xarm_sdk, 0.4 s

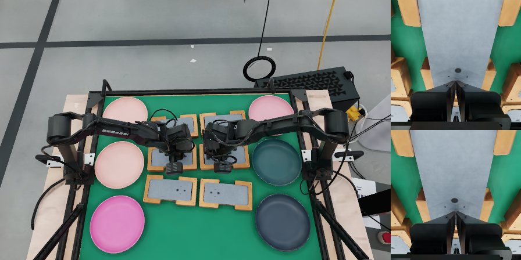R 59 -65 43, 0 38 -93, -100 -1 -1, 0. L 56 60 43, 0 -38 -92, 100 2 -1, 0. Camera -274 -6 989, 42 1 -91, -1 -100 -2
right.set_servo_cartesian([59.4, -65.4, 42.5, -179.7, 22.1, -89.3])
right.set_gripper_position(0)
left.set_servo_cartesian([56.3, 59.9, 42.9, -179.2, 22.5, 91.6])
left.set_gripper_position(0)

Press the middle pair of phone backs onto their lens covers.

right.set_servo_cartesian([62.8, -64.0, 42.7, -179.7, 22.5, -88.8])
left.set_servo_cartesian([58.3, 59.0, 42.9, -179.3, 22.8, 91.5])
